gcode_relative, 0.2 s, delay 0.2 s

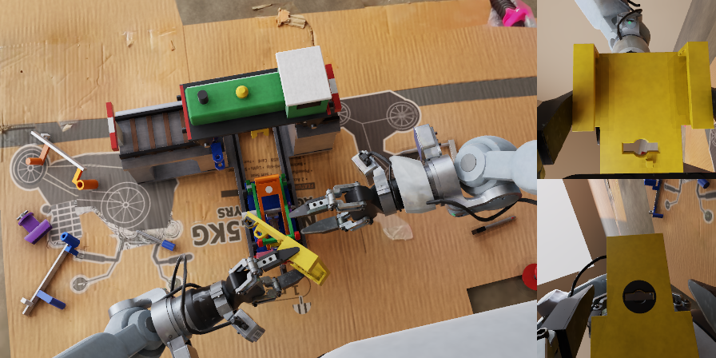R 291 -26 252, -3 97 -25, -20 -25 -95, 76. L 234 -19 262, 20 -96 20, -21 -24 -95, 91. Camera 110 65 1206, 26 -6 -96, -22 -98 0

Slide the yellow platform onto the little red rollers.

T1 G91 G1 X0.1 Y11.6 Z-2.0 A0.1 B0.0 C-0.1 S76.1
T2 G91 G1 X0.0 Y0.0 Z0.0 A0.0 B0.0 C0.0 S49.5
